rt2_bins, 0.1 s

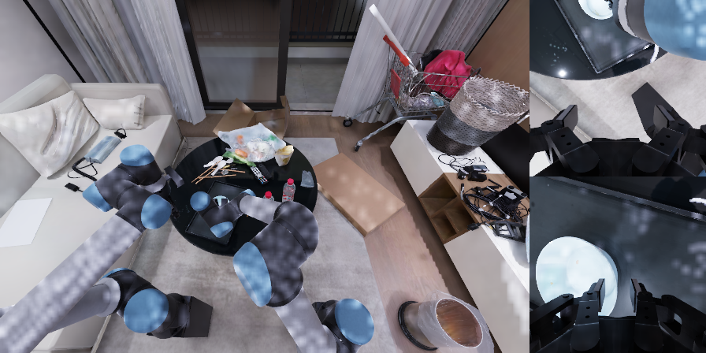R 435 214 61, 29 1 -96, -95 -4 -29, 29. L 325 328 309, -4 1 -100, -68 -73 2, 85. Camera -49 -62 1000, 62 3 -78, 4 -100 -1

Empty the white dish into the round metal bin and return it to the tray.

0 122 128 140 128 128 128 54 128 128 128 128 128 128 0
